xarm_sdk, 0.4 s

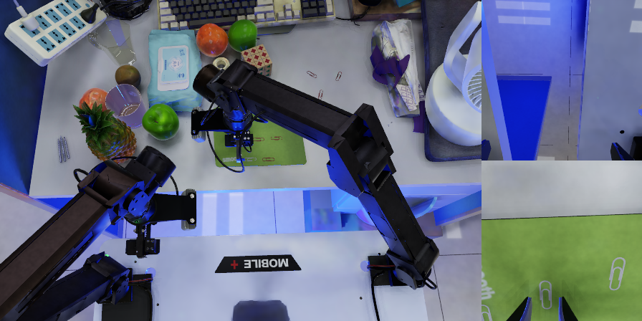R 312 26 20, -1 -1 -100, 100 -3 -1, 20. L 125 217 76, 0 1 -100, -100 3 0, 86. Camera -31 36 871, 32 -1 -95, -6 -100 -1
right.set_servo_cartesian([312.2, 25.8, 20.5, -179.2, 0.7, 88.3])
right.set_gripper_position(194)
left.set_servo_cartesian([124.6, 216.6, 75.7, -179.8, 0.7, -91.6])
left.set_gripper_position(837)

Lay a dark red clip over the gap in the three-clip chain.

right.set_servo_cartesian([320.9, 4.2, 40.9, -179.5, 0.6, 79.2])
right.set_gripper_position(196)
left.set_servo_cartesian([124.6, 216.5, 75.7, -179.8, 0.6, -91.6])
left.set_gripper_position(846)
